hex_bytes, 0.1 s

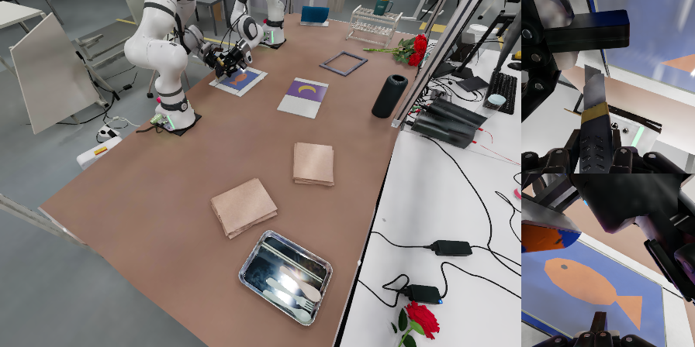R -210 743 1328, 76 40 -52, -31 -48 -82, 0. L -252 684 1253, -68 40 -62, 73 38 -56, 33. Camera 767, -1 80 59, 100 1 0

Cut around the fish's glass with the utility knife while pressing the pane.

800800800800800800FFF8017FB7FF800800800FFF
